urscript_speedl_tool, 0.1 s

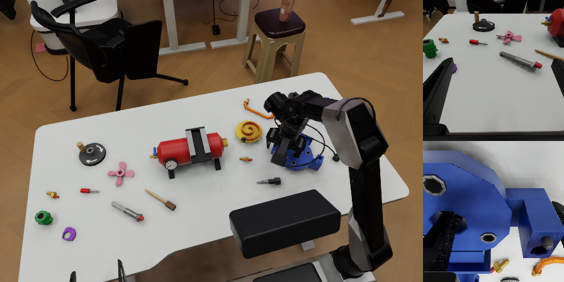R 237 786 503, 3 100 6, -91 0 42, 86. L -259 682 113, -25 -3 97, 97 1 25, 94. Camera 805, 0 82 57, 100 0 0

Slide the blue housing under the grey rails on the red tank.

speedl(in_tool([0.004, 0.003, 0.001, 0.02, 0.01, -0.06]), a=5) # right
rq_move(37) # right
speedl(in_tool([0.000, 0.000, 0.000, 0.00, 0.00, 0.00]), a=5) # left
rq_move(0) # left
